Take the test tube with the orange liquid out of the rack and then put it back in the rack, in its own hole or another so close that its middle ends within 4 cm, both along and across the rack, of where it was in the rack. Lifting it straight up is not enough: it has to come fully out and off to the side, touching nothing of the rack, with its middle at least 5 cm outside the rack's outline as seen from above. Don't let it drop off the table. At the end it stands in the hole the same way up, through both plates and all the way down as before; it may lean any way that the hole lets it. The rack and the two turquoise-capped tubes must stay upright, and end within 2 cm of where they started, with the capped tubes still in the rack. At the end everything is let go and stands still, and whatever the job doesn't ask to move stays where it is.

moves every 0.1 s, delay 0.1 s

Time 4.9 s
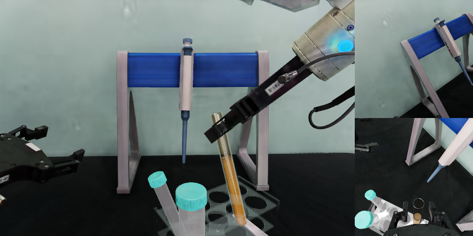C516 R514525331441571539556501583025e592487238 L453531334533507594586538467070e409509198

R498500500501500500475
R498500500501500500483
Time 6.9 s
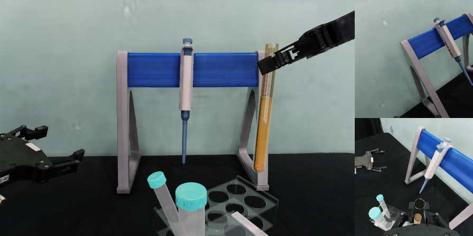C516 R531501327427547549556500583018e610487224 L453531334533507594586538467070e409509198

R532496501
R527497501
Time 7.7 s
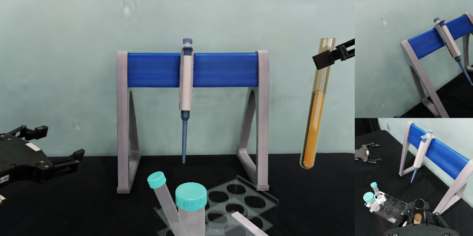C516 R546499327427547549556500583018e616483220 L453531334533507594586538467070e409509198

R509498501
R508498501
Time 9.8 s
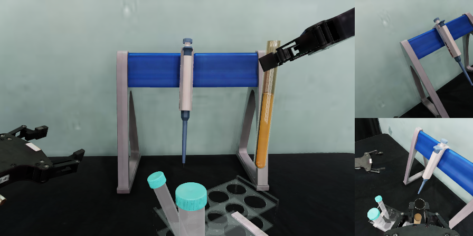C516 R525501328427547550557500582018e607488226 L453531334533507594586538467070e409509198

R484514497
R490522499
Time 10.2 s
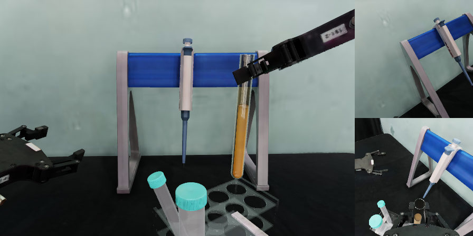C516 R520506327427547550556500583018e604491226 L453531334533507594586538467070e409509198

R498523500
R496520501496500496490
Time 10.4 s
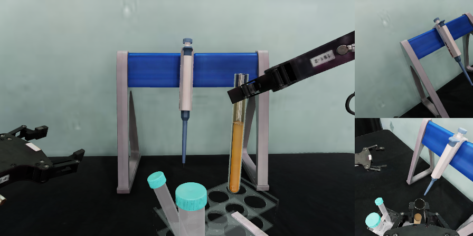C516 R519512328427548549556500583018e603492226 L453531334533507594586538467070e409509198

R494520503496500494490
R493518503496500494490
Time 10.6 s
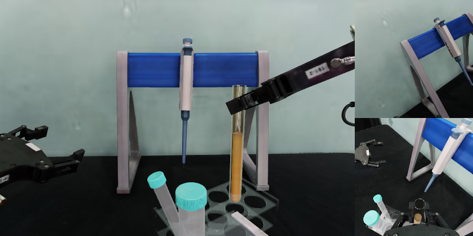C516 R518516328430553548556500583018e602492228 L453531334533507594586538467070e409509198

R494514503496500494490
R494511504496500494490
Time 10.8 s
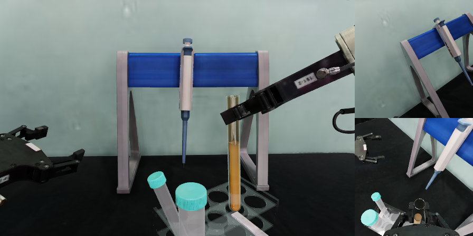C516 R517519329431556546556501583018e600492229 L453531334533507594586538467070e409509198

R495509503496500495490
R496507502497500496490
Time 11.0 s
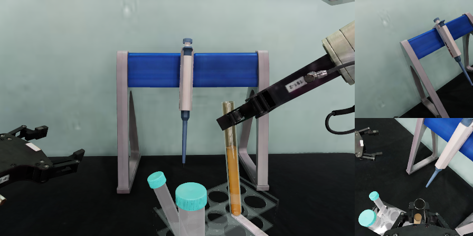C516 R516521330434560545556501583018e598491231 L453531334533507594586538467070e409509198

R498505501498500497490
R497505501498500497490
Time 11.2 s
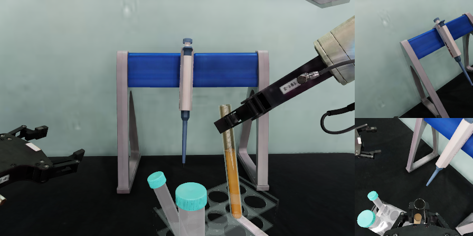C516 R515522330435563544556501583018e597490233 L453531334533507594586538467070e409509198

R497506502497500496490
R495506502497499495490
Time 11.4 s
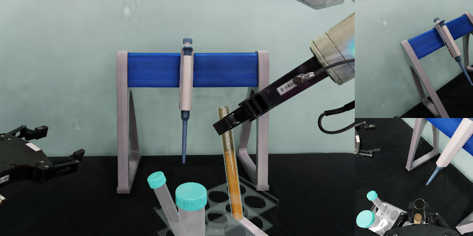C516 R515523330437565542557502582018e596489234 L453531334533507594586538467070e409509198

R497504502498499496490
R498502501
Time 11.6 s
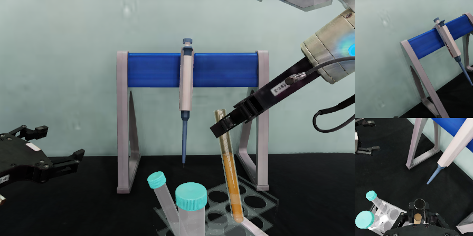C516 R514524331438567541556501583018e595488236 L453531334533507594586538467070e409509198

R500502500
hold
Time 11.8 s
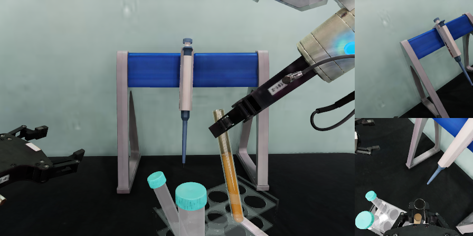C516 R514524331439568541556501583018e594487236 L453531334533507594586538467070e409509198

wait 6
R500500500500500500521
R500500500500500500521
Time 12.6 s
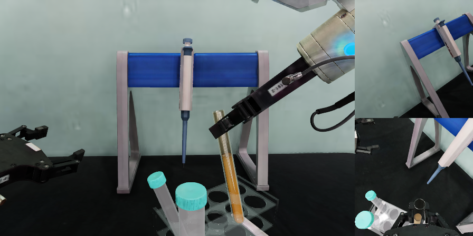C516 R514524331439568541556501583020e594487236 L453531334533507594586538467070e409509198

R500500500500500500517
R500500500500500500505
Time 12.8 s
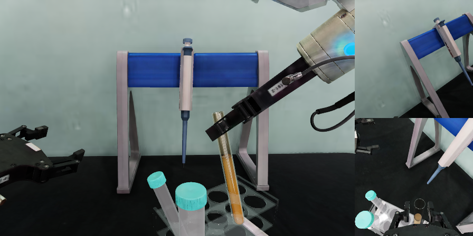C516 R514524331439568541556501583035e594487236 L453531334533507594586538467070e409509198

hold
hold
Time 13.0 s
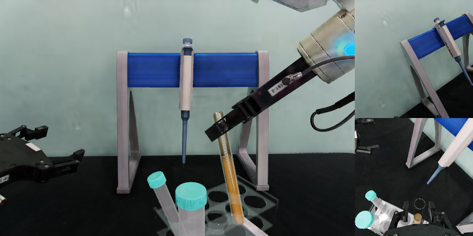C516 R514524331439568541556501583038e594487236 L453531334533507594586538467070e409509198

hold
R507492495500500500518
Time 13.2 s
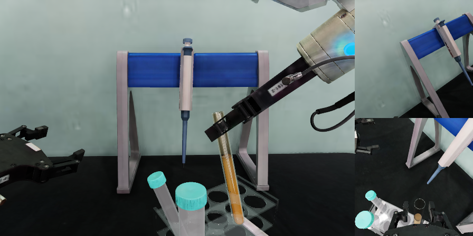C516 R514524331439568541556501583038e594487236 L453531334533507594586538467070e409509198

R514484490500500500517
R524475486500501500525
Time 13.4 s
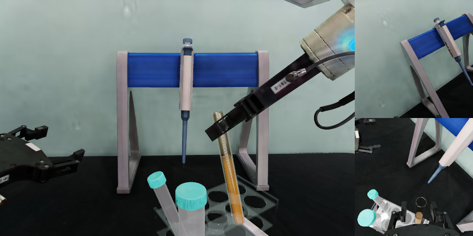C516 R516521329439568540556501583053e597487235 L453531334533507594586538467070e409509198

R528470483500501500516
R527471484501500500510
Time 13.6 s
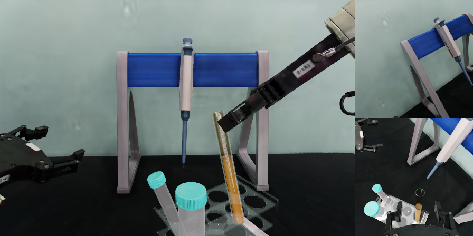C516 R522515325439568540556501583067e602485233 L453531334533507594586538467070e409509198

R524475486
R514486492
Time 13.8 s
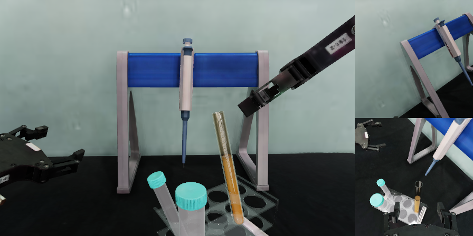C516 R526510322439568540556501583069e606484230 L453531334533507594586538467070e409509198

R505495498
hold
